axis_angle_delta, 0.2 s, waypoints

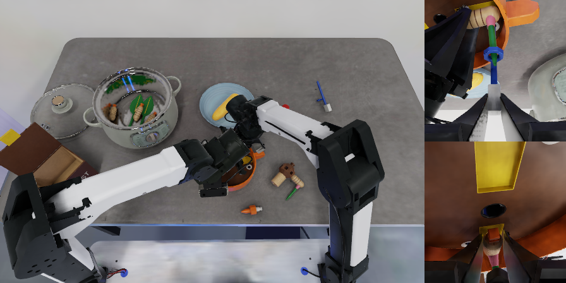R 290 -12 48, -30 53 -79, -95 -26 18, 18. L 303 17 140, 64 3 -77, -4 100 1, 12. Camera -3 3 739, 47 0 -88, -2 -100 0

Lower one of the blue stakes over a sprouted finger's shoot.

right position: 0.0 0.0 0.0; gripper: 0.0
left position: 0.0 0.1 -1.0; rotation: -0.39 0.08 0.92 1.1; gripper: 0.0
